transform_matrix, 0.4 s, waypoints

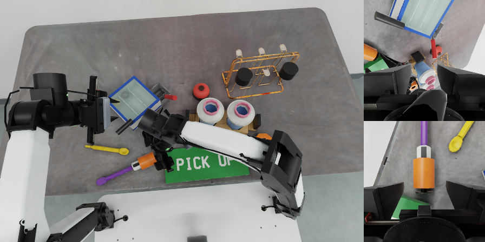R 189 129 67, -14 41 -90, 94 33 0, 70. L 294 208 229, 35 -53 -77, 83 -20 52, 41. Camera 35 33 796, 35 -2 -94, -8 -100 -1
right matrix: -0.302 0.942 -0.144 0.189 0.849 0.335 0.408 0.129 0.433 0.001 -0.902 0.067; gripper: 0.070
left matrix: 0.430 0.832 0.351 0.294 0.823 -0.202 -0.531 0.208 -0.371 0.517 -0.771 0.229; gripper: 0.041

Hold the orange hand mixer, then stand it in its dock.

right matrix: -0.300 0.943 -0.143 0.189 0.855 0.332 0.398 0.130 0.423 -0.004 -0.906 0.059; gripper: 0.071
left matrix: 0.431 0.831 0.352 0.294 0.823 -0.202 -0.530 0.209 -0.369 0.518 -0.772 0.229; gripper: 0.040
